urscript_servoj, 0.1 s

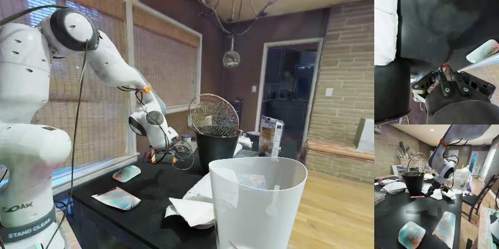R joints 37 12 -28 -138 99 156 -120, 550 106 139, 46 42 -78, -66 75 2, 20. Camera -18 -613 530, 70 68 -21, 70 -71 2
servoj([0.6493, 0.2155, -0.4859, -2.4057, 1.7224, 2.7159, -2.1011])
rq_move(198)

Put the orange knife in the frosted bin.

servoj([0.6266, -0.0246, -0.5506, -2.5110, 1.2997, 2.7698, -1.7528])
rq_move(254)
